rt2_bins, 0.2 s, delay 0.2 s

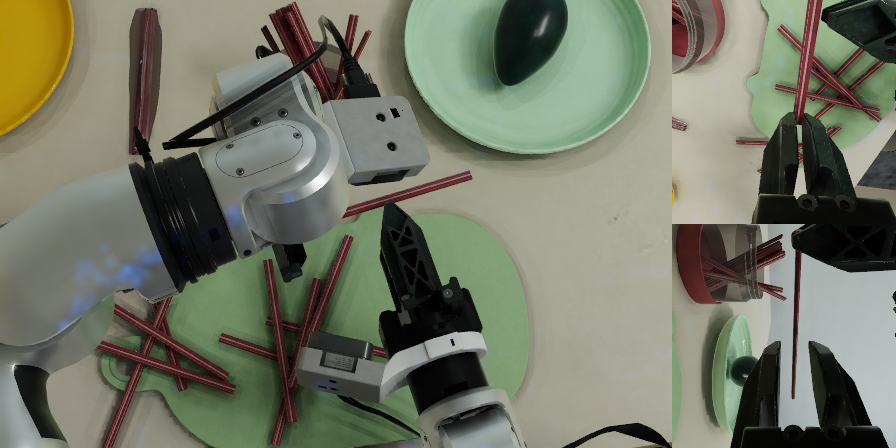R 304 -47 106, 96 29 -1, 1 1 100, 18. L 303 17 114, 3 -6 -100, -95 -31 -1, 5. Camera 26 -20 833, 36 2 -93, 0 -100 -2

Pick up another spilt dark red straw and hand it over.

0 128 128 128 128 128 128 196 117 125 128 129 130 128 255
